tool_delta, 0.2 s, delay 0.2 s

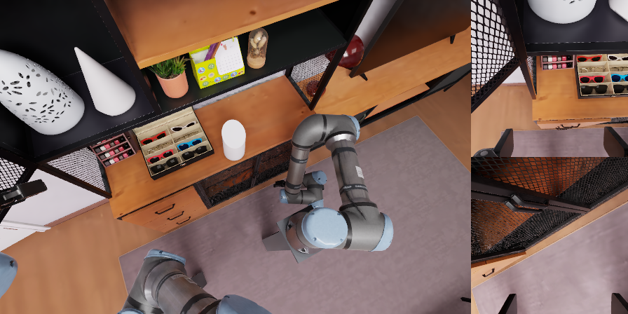R 273 1383 378, -53 84 6, 84 54 -4, 88. L -484 515 125, -17 88 44, 91 -2 41, 87. Camera 644, 0 92 39, 100 0 0

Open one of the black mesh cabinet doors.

R558466591473530427500
